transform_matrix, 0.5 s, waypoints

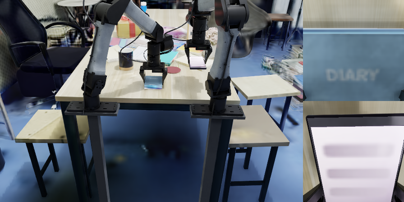R 237 -185 124, 2 -1 -100, 0 -100 1, 72. L 229 11 17, -1 0 -100, 0 -100 0, 81. Camera -930 -32 580, 87 4 -50, 5 -100 0
right matrix: 1.000 -0.002 0.016 0.237 -0.002 -1.000 -0.014 -0.185 0.016 0.014 -1.000 0.124; gripper: 0.072
left matrix: 1.000 -0.002 -0.008 0.229 -0.002 -1.000 0.000 0.011 -0.008 0.000 -1.000 0.017; gripper: 0.081

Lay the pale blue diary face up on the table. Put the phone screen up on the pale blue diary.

right gripper: 0.058
left matrix: 1.000 0.002 -0.006 0.230 0.002 -1.000 0.012 0.012 -0.006 -0.012 -1.000 0.014; gripper: 0.098
